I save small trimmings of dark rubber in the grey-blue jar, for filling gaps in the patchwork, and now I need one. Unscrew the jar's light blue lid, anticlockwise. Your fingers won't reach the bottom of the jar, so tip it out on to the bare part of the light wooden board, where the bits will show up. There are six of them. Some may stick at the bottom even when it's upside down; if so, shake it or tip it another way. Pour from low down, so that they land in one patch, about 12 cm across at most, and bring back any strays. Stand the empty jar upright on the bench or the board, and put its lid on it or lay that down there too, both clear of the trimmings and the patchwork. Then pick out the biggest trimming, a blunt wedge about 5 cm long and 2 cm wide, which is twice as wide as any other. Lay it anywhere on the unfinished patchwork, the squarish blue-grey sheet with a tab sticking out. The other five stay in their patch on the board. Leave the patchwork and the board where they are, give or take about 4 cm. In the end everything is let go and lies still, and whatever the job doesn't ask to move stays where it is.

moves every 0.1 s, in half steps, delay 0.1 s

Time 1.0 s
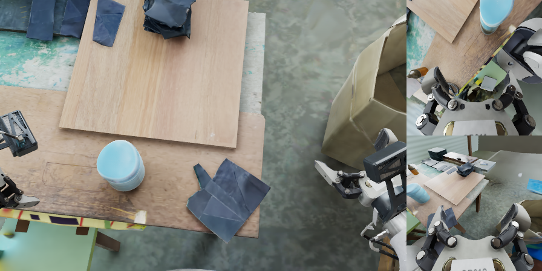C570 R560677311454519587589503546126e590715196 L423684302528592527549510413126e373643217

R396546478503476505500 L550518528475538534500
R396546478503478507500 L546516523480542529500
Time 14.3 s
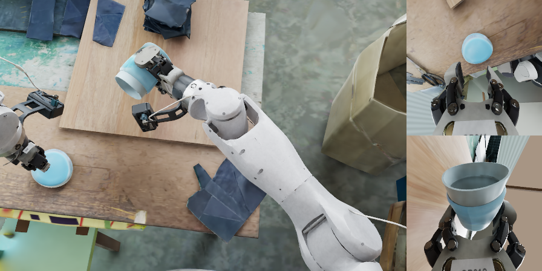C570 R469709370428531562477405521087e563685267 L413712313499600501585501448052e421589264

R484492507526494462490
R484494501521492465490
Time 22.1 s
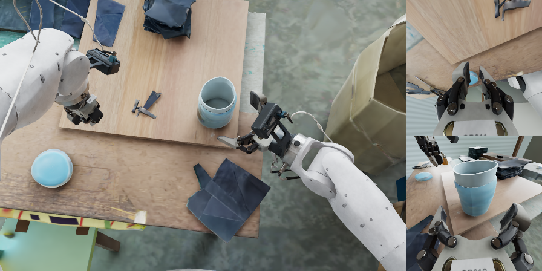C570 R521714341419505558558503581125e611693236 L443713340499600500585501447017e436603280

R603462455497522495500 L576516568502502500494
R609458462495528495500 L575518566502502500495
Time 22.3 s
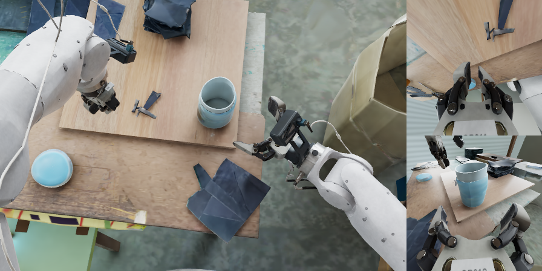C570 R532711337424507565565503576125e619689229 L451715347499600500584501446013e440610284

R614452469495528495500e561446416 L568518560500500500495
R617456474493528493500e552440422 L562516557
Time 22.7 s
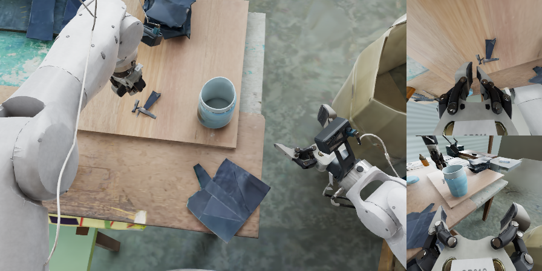C570 R557702332440512579580504560125e630677213 L463718358498600500585501447007e449625288

R599466483495526493500 L528508522
R582470487497520493500 L513504509
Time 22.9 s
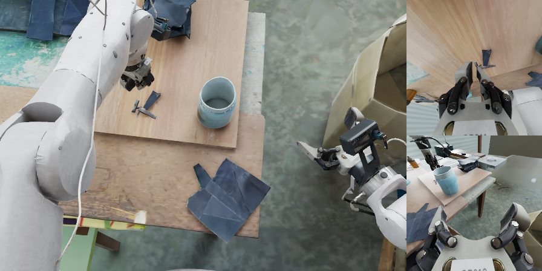C570 R565699331447514583585503553125e633670209 L465718361498600500584501447007e451629289

R542484492498510498500
R513496496
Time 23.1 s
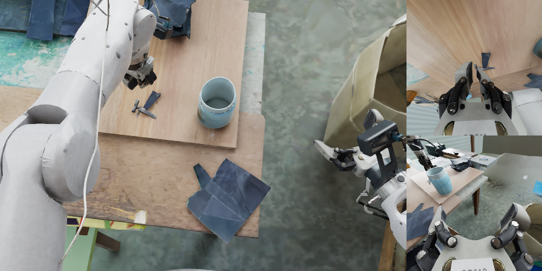C570 R574696330453516587588502548125e635664206 L466718362498600500585502447007e452631289

L503500496
L503500496
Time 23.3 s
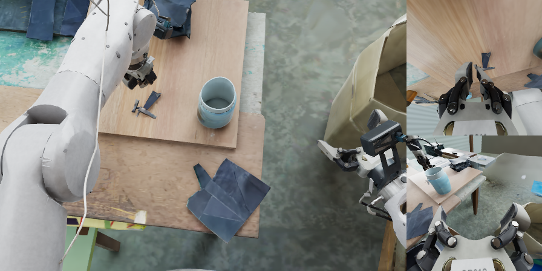C570 R573696330453516587588502548125e635663206 L466719361498600500585501447007e452631289

hold
hold
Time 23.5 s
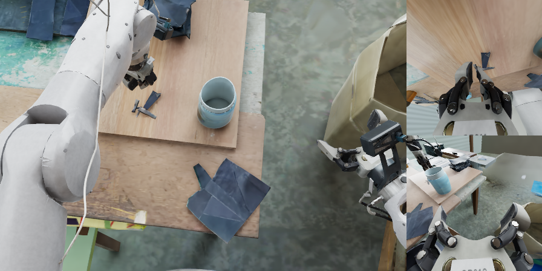C570 R573696330453516587588502548125e635663206 L466719361499600500584501446007e452631289

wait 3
L508508491500494500508
L518516481500488500508
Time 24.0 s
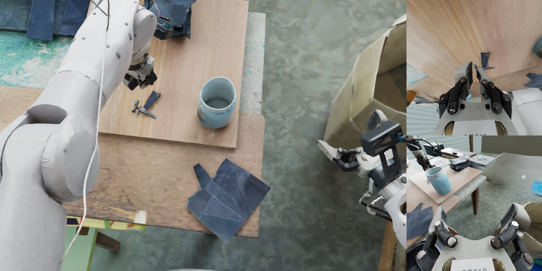C570 R573696330453516587588502548125e635663206 L467719361499600500585501448009e452630289

L522522472500486500518
L524522470500484500514
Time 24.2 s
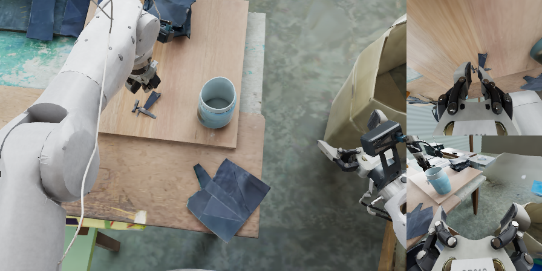C570 R573696330453516587588502548125e635663206 L469721358499600501588501453018e452628289

L516524479498490500509
L508526489
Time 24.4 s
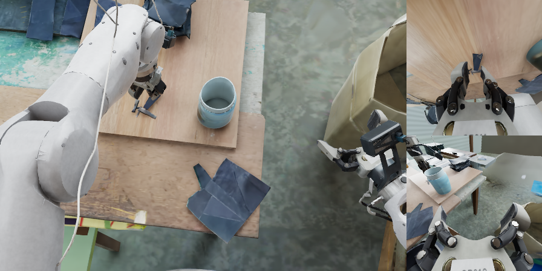C570 R573696330453516587588502548125e635663206 L471723356499600500590501457027e452627289

L503526496
L500522498
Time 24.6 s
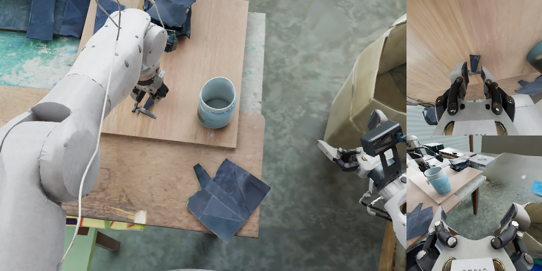C570 R573696330453516587588502548125e635663206 L471725355499600500590500457027e453628289

L498514502
L498508502
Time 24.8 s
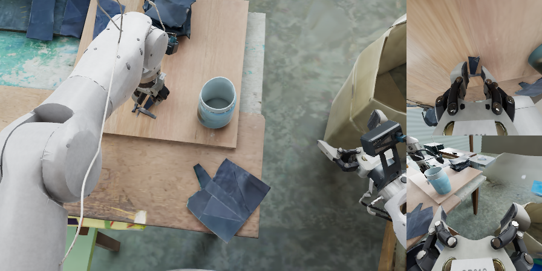C570 R573696330453516587588502548125e635663206 L471727355500600499590500457027e453629289

L498504502502498502489
L498502502502498502489
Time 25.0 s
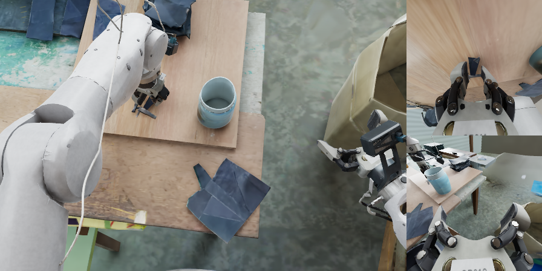C570 R573696330453516587588502548125e635663206 L471727355499600500590501457024e453629289

L498502502500500500487
L497500504500500500493e513500498
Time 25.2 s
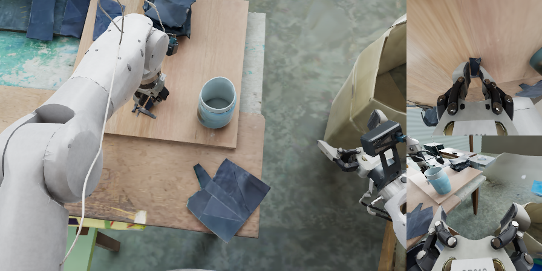C570 R573696330453516587588502548125e635663206 L471728355499600500590501457017e453629289

L498502502500500500494e515500499
L493502503501500504494
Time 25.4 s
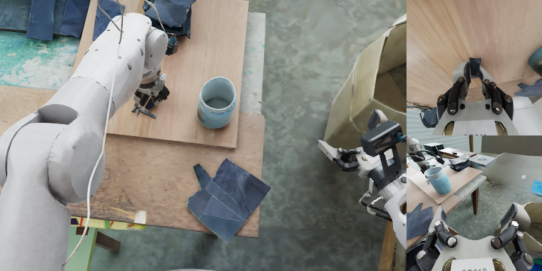C570 R573696330453516587588502548125e635663206 L471728355499600500590501457017e454630289

L498488502500500500494
L502478500500500498504
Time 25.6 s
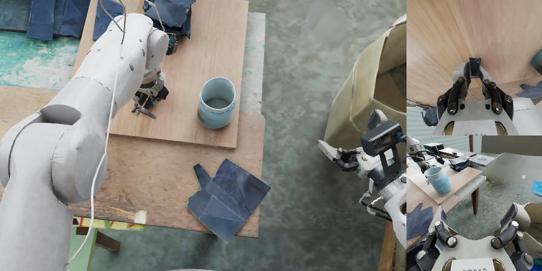C570 R573696330453516587588502548125e635663206 L471727355499600500590501457017e454629289

L503466505
L503464505
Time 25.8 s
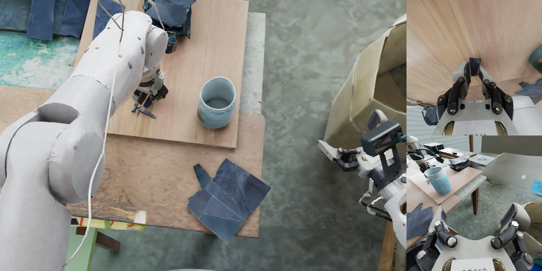C570 R573696330453516587588502548125e635663206 L471725355499600500590501457017e454627289

L504476503
L502492500
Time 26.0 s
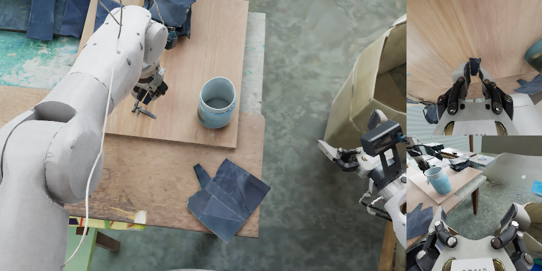C570 R573696330453516587588502548125e635663206 L471722356499600501590502457017e454626288

hold
hold
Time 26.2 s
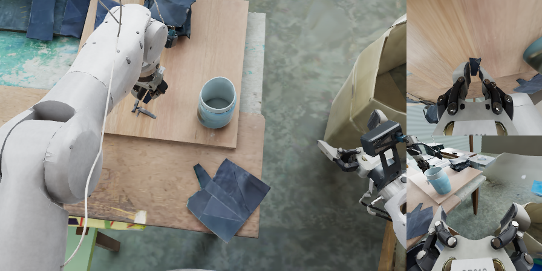C570 R573696330453516587588502548125e635663206 L471721356499600501590501457017e454625288

hold
L484500497507510507500
L466498495517520518500
